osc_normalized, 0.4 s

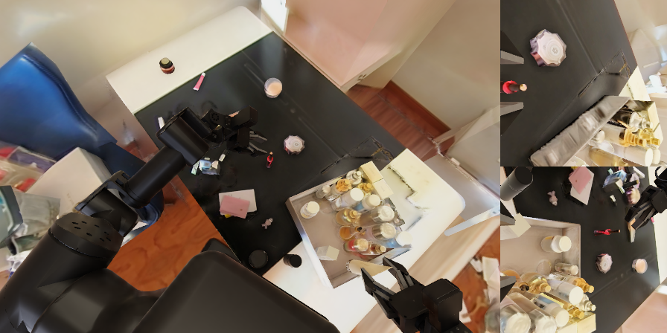R 286 -235 275, 44 56 -70, 81 -59 4, 51. L 470 173 158, 38 -67 -64, -87 -50 0, 40. Camera 164 31 862, 30 18 -94, 52 -85 0

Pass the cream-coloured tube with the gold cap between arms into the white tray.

[-0.001, 0.001, -0.396, 0.000, 0.004, 0.007, 0.80, 0.001, 0.002, -0.001, 0.002, 0.000, 0.004, 0.26]
